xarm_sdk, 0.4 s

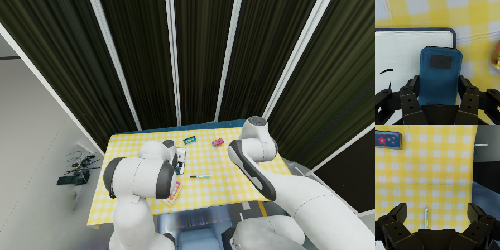R 337 -246 301, 0 -2 -100, -100 -1 0, 85. L 450 147 34, 1 0 -100, -98 17 -1, 51. Camera -47 64 1071, 66 -4 -75, -8 -100 -2
right.set_servo_cartesian([337.2, -246.3, 301.5, 179.9, -1.4, -89.4])
right.set_gripper_position(850)
left.set_servo_cartesian([450.2, 146.8, 33.7, -179.6, -0.1, -99.9])
left.set_gripper_position(506)

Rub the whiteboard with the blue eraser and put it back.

left.set_servo_cartesian([497.6, 140.1, 13.0, -180.1, 0.1, -99.3])
left.set_gripper_position(120)
